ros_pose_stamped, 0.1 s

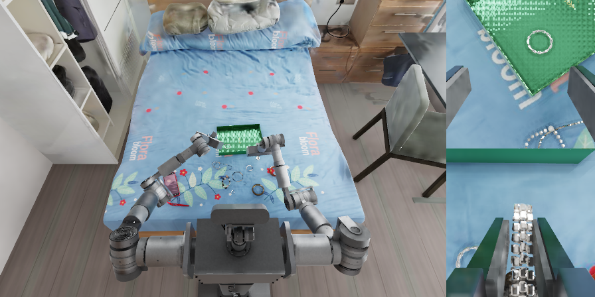R 635 -158 92, 36 2 -93, 7 -100 1, 12. L 693 98 156, 50 -29 -81, -50 -86 0, 54. Camera -186 30 1382, 56 2 -83, -1 -100 -2
right_pose: {position: {x: 0.6355, y: -0.1575, z: 0.0919}, orientation: {x: -0.982, y: -0.036, z: -0.183, w: 0.002}}
right_gripper: {position: 0.0118}
left_pose: {position: {x: 0.6929, y: 0.0978, z: 0.1559}, orientation: {x: 0.919, y: -0.248, z: 0.296, w: 0.078}}
left_gripper: {position: 0.0544}

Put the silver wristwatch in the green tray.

right_pose: {position: {x: 0.7039, y: -0.1577, z: 0.1112}, orientation: {x: -0.970, y: -0.031, z: -0.243, w: 0.004}}
right_gripper: {position: 0.0000}
left_pose: {position: {x: 0.6922, y: 0.0952, z: 0.1548}, orientation: {x: 0.919, y: -0.248, z: 0.297, w: 0.078}}
